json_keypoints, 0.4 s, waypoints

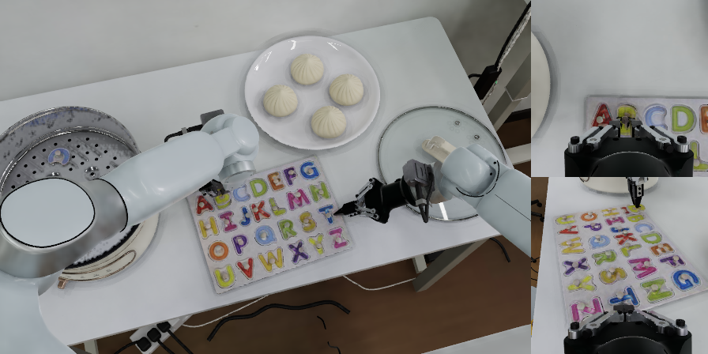R 463 -220 14, 18 69 -70, 97 -24 1, 0. L 562 12 44, 15 8 -98, 9 -99 -7, 8. Camera 118 33 1071, 40 -11 -91, -26 -96 0
{"right": {"points": [441.4, -303.5, 97.9, 453.0, -217.7, 14.1, 472.4, -222.6, 14.3]}, "left": {"points": [544.1, 1.9, 161.8, 563.4, -2.0, 42.5, 561.0, 26.3, 44.6]}}

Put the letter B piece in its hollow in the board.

{"right": {"points": [439.1, -304.3, 95.8, 450.3, -219.1, 11.4, 469.7, -224.0, 11.5]}, "left": {"points": [544.1, 2.0, 147.9, 562.8, 2.2, 28.9, 560.9, 22.0, 30.3]}}
